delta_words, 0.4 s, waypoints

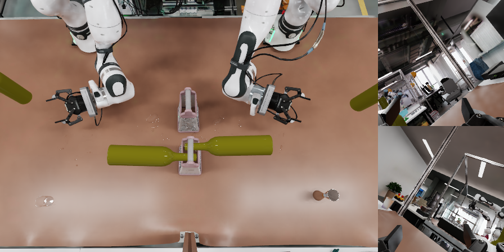R -571 865 341, -86 -28 -43, -25 -51 82, 89. L 467 837 335, 86 -25 -45, -25 56 -79, 89. Camera 1061, 0 95 31, 100 0 0

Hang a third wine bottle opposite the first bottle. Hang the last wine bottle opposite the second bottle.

R left 47 down 13 away 19 tipnear 8 cw 10 tipright 6 L right 63 down 17 away 21 tipnear 10 ccw 11 tipleft 5
